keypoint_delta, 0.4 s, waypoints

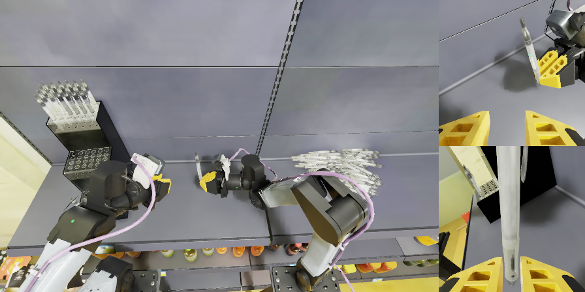R -37 670 371, -98 19 10, 17 38 91, 9. L -149 561 316, 49 51 70, 83 -3 -56, 24. Camera 805, 2 78 62, 100 -3 0

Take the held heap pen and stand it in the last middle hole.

R424471502502468468489447455
